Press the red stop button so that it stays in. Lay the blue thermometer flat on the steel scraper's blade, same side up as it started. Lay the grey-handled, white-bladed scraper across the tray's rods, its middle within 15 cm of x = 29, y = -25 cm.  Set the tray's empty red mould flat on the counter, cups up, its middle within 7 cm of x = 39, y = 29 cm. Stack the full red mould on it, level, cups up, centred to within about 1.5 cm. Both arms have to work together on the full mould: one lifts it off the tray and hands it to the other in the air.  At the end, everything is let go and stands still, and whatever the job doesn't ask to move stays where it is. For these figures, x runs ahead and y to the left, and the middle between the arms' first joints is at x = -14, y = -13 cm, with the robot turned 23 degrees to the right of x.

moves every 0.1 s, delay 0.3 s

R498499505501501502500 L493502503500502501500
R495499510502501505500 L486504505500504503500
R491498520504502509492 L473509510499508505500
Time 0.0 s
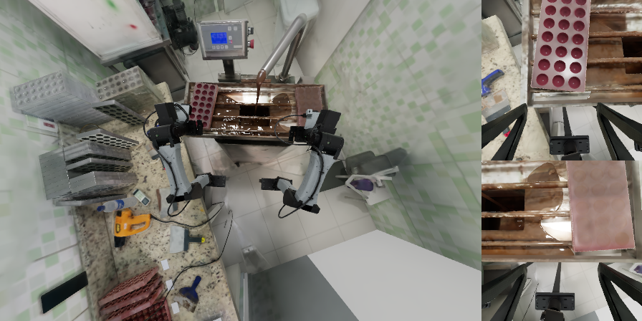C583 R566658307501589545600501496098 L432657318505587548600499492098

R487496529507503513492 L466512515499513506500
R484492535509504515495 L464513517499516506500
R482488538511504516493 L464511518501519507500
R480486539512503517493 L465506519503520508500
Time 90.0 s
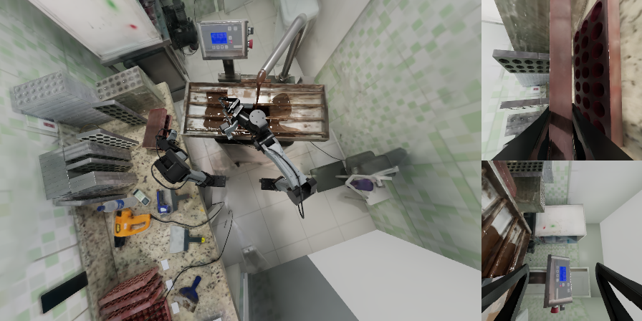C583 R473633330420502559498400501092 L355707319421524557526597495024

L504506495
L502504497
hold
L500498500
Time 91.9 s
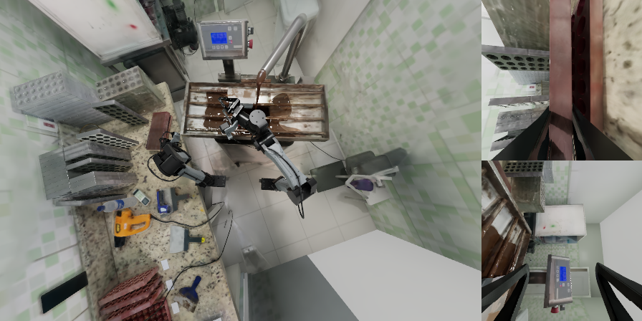C583 R473633330420502559498400501092 L356716318420523556526597497024

L500500500500501501508
L502509499496501498500
L502516498494501496500
L503520498493501495500
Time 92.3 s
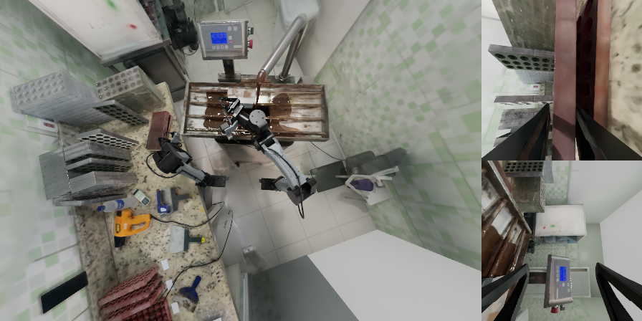C583 R473633330420502559498400501092 L355713318419515557521598504034

L503520497492501495500
L503523498491501493500
L503525498490500492500
L503529499488500490505
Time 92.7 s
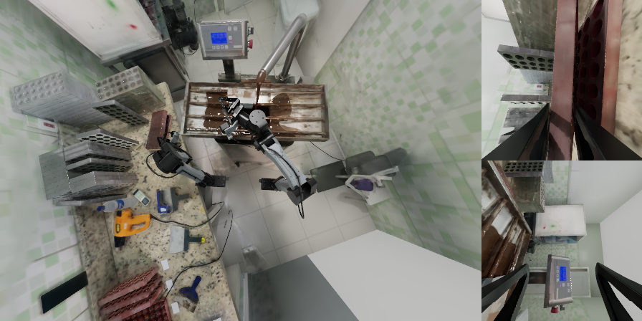C583 R473633330420502559498400501092 L355712318419513557519598505034

L502529499488500490505
L501524499490500491500
L500520500491500492500
L501519500492500493500
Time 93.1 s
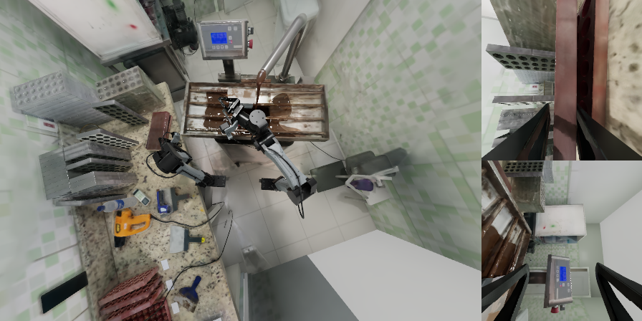C583 R473633330420502559498400501092 L355716318420520556524597500037

L501518500492500493500
L501517500493500494500
L501518500493500494505
L501518500493500494505
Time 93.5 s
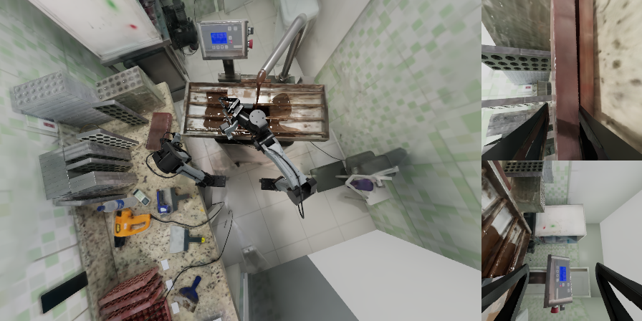C583 R473633330420502559498400501092 L355721318421527555529595495038

L501518500493500495500
L502517499493500495500
L502516499494500495500
L502516499494500495500
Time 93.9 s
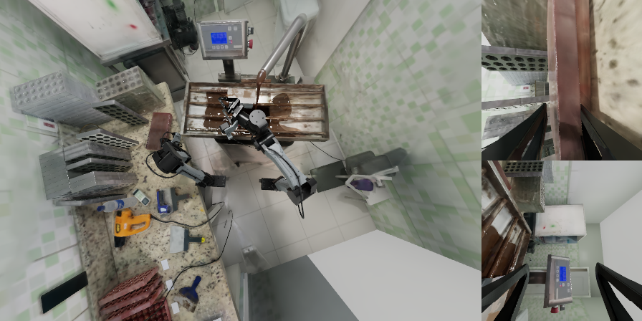C583 R473633330420502559498400501092 L355721318421529555531595493043

L502516499494500495500
L502516499494500495500
L502514498494500496500
L503512498495500497500
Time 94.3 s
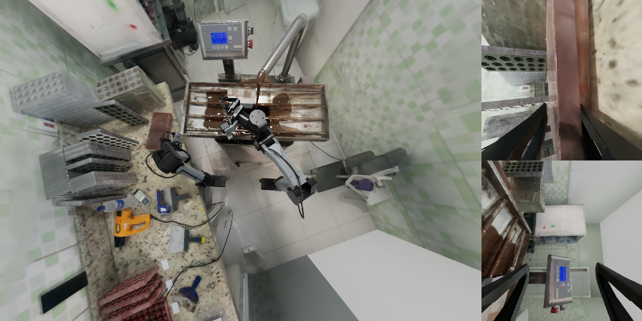C583 R473633330420502559498400501092 L355722318422530554531595493043

L502509498496500498500
L501507497497500498500
L500505497
L500504497
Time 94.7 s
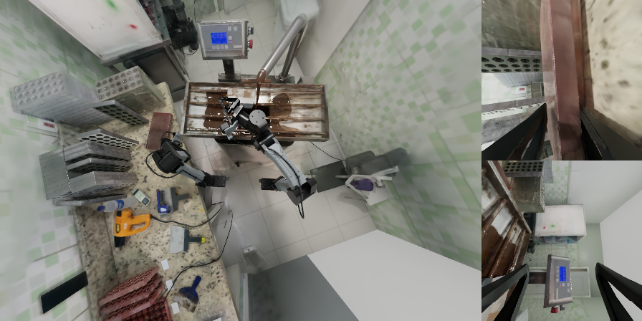C583 R473633330420502559498400501092 L356724319423534554534594489043

L501504498
L501504498
L501504498
L501504498
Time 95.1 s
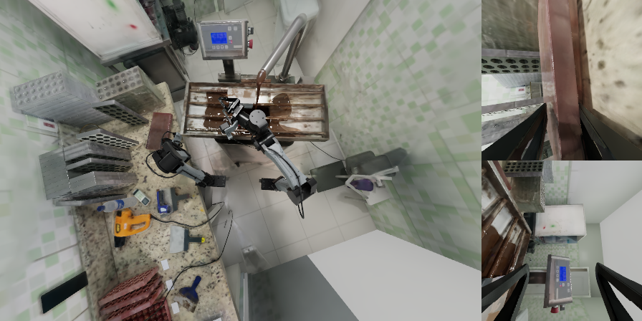C583 R473633330420502559498400501092 L356724319423534554534593489043

L502504499
L502503499
L502502499
L501502499
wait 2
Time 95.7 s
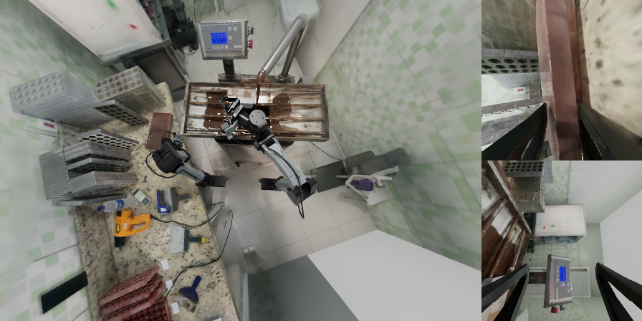C583 R473633330420502559498400501092 L356725319423535553534593488043

hold
L504501499
L507500499501502500500
L515500498501503500500
L521498498502505500500
L525494502503507500500
L526493504504508500500
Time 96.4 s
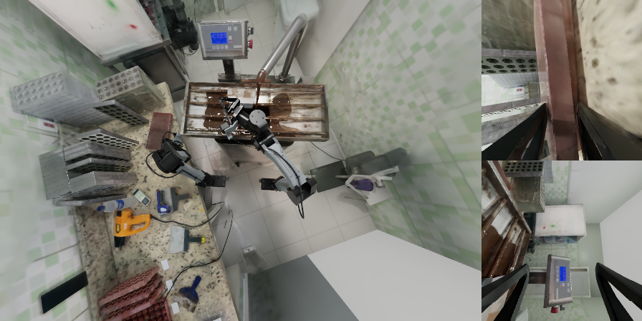C583 R473633330420502559498400501092 L356726318423536553535593487043

L520487512504508499500
L514481519505508499500
L508476524505508499500
L503476526505507499500
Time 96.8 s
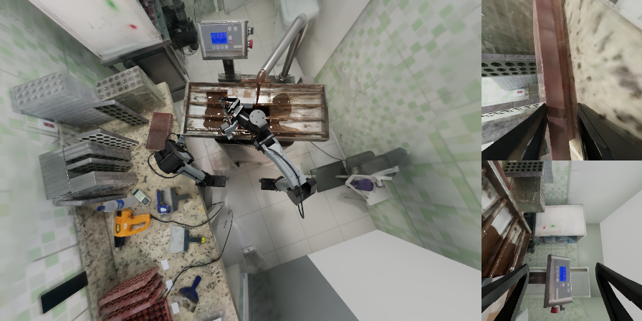C583 R473633330420502559498400501092 L363726317426536556535593486043

L495484525504505499500
L491492522502504498500
L487497515501503498500
L486501510500502498500
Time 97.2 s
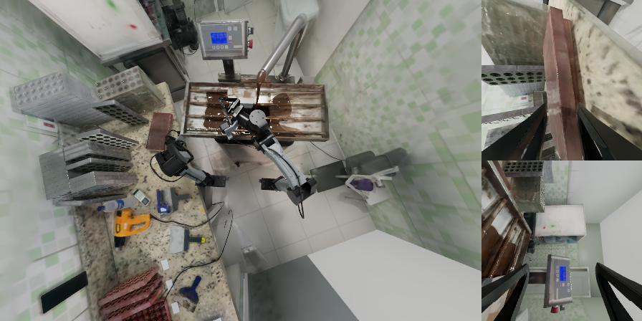C583 R473633330420502559498400501092 L365720323429534562533594487043

L490506505499502498500
L487505502
L486502501
L485501501
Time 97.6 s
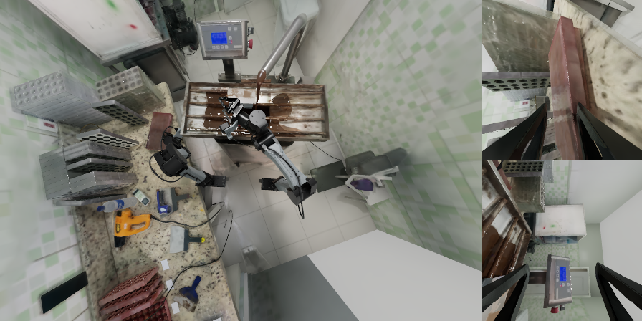C583 R473633330420502559498400501092 L362718328432533565533594487043

L485500501499500501500
L488500501
L488500501
L487499501
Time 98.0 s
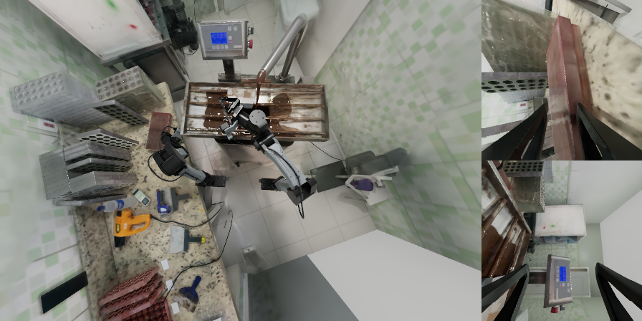C583 R473633330420502559498400501092 L359719329433534566534593486043

L488499501
L490499500
L493499500
L493499500
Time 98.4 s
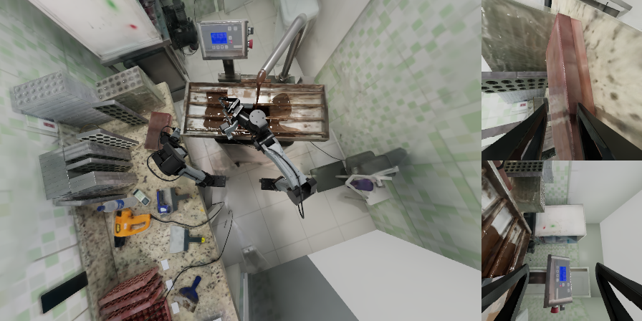C583 R473633330420502559498400501092 L357719329433535565534593485043

L493499500
L493499500
L494499500
L496498500
L497498500
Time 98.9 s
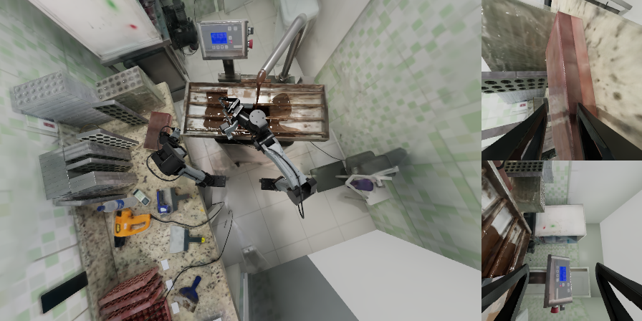C583 R473633330420502559498400501092 L356719329433535566534593485043

L498498500
L498498500
L498498499
L499498499
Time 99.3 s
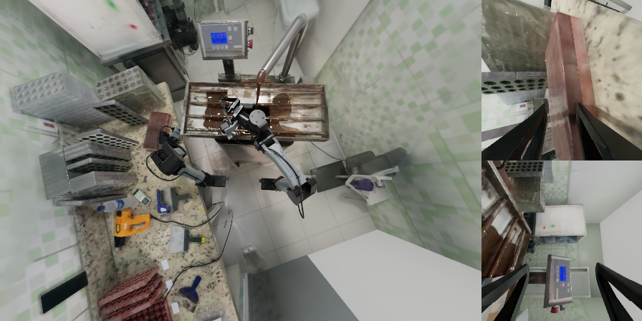C583 R473633330420502559498400501092 L356719329433535566534593485043

L499499500
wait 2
L508496498
L514493496
L518489482499500496500
L520485469499501492500
L520485468499502490500
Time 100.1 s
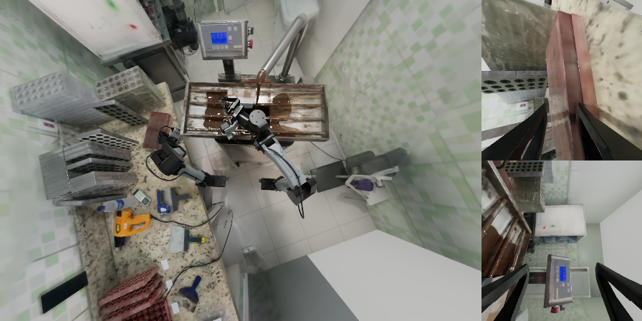C583 R473633330420502559498400501092 L355719329432535564534593485043

L520492464499503488500
L525502463497504485500
L528507463497505484500
L537495467498506492500
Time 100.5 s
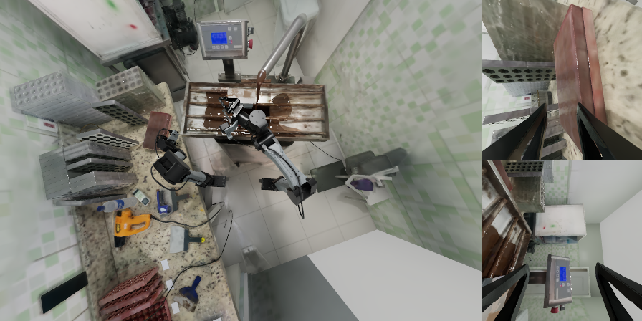C583 R473633330420502559498400501092 L357709319430534563534593487043

L547487470499506499500
L549487478499506503500
L541489485499505505500
L527502493497504501500
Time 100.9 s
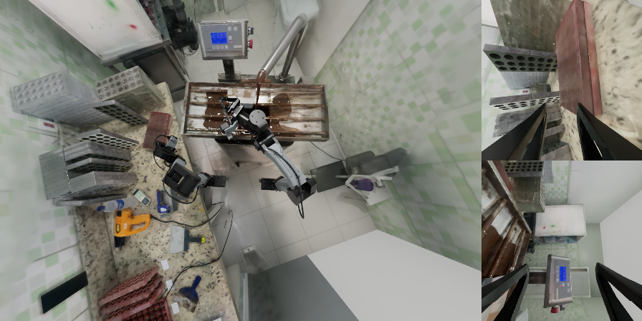C583 R473633330420502559498400501092 L361705308431537562538592488043

L518514497495504497500
L512517498495503495500
L511517499496503495500
L511514500497503496500
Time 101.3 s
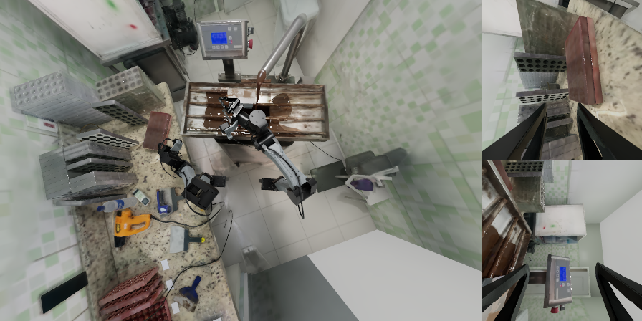C583 R473633330420502559498400501092 L370696303429529565530595490043

L511512501498503496500
L509510500499502497500
L507506501
L503502501
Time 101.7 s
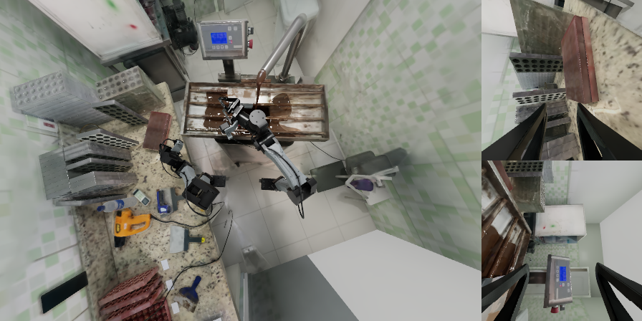C583 R473633330420502559498400501092 L371699302430532564531594487043

hold
hold
hold
hold
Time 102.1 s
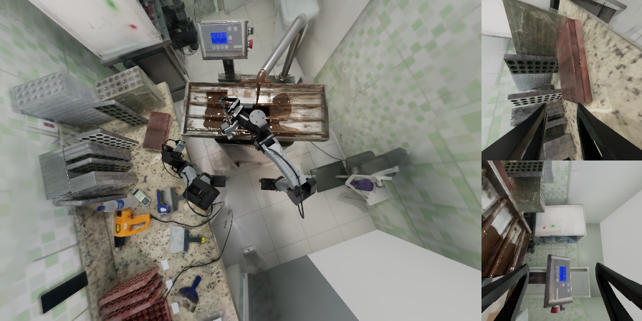C583 R473633330420502559498400501092 L372701302432535564533593485043

hold
hold
hold
hold
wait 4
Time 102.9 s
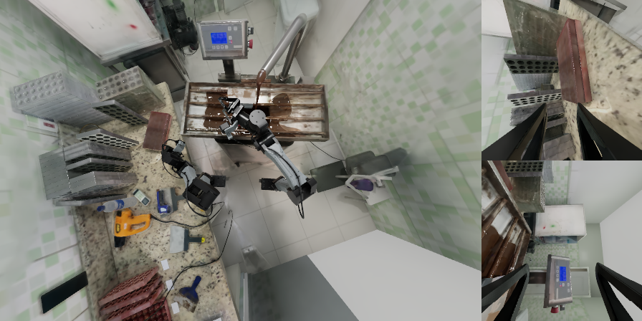C583 R473633330420502559498400501092 L372701302432535564534593485043

hold
hold
hold
hold
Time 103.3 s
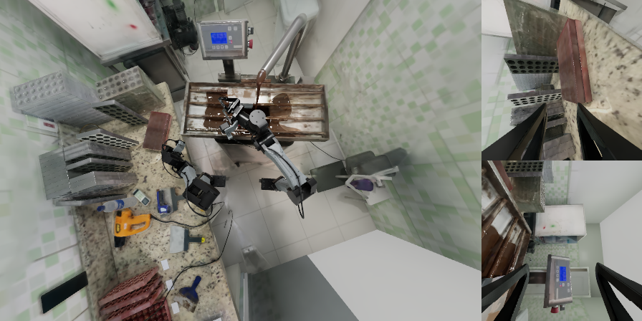C583 R473633330420502559498400501092 L372701302432534564533593486043

done
